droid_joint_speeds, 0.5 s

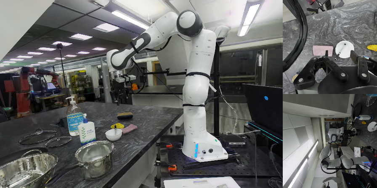R joints -9 -12 -9 -133 -6 117 23, 430 -156 252, -9 -3 -100, 63 77 -8, 65. Camera 184 736 443, 12 -98 -15, -99 -11 -8

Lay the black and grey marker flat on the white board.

[-0.02, 0.42, 0.07, -0.08, -0.12, 0.66, 1.06, 0.60]
